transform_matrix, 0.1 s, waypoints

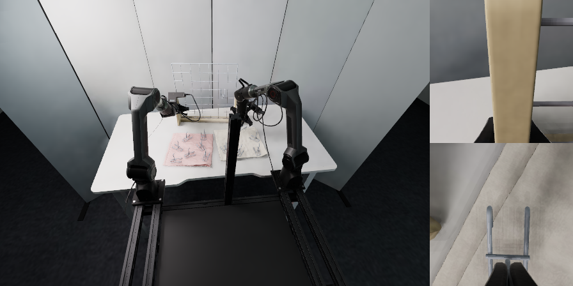R 375 -167 69, 15 -9 -98, -86 -50 -9, 2. L 526 197 110, 86 -12 -49, -13 -99 1, 11. Camera -487 81 780, 71 -8 -70, -11 -99 0
right matrix: 0.486 -0.861 0.151 0.375 -0.861 -0.502 -0.087 -0.167 0.151 -0.088 -0.985 0.069; gripper: 0.002
left matrix: 0.492 -0.132 0.861 0.526 -0.055 -0.991 -0.120 0.197 0.869 0.012 -0.494 0.110; gripper: 0.011

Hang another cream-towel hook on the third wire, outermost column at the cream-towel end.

right matrix: 0.484 -0.862 0.151 0.375 -0.862 -0.499 -0.089 -0.166 0.152 -0.087 -0.984 0.098; gripper: 0.000
left matrix: 0.490 -0.132 0.862 0.526 -0.057 -0.991 -0.119 0.197 0.870 0.009 -0.493 0.110; gripper: 0.000
